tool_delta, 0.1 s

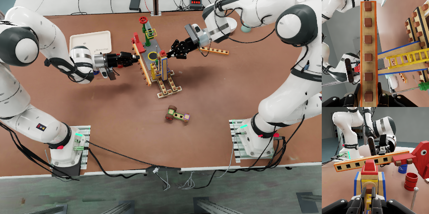R 38 823 670, -90 26 -35, -36 1 93, 13. L -136 819 643, 99 7 14, -9 98 17, 31. Camera 1030, -1 92 39, 100 1 0

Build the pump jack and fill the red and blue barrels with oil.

R500500500500500500487 L500500533507503484469
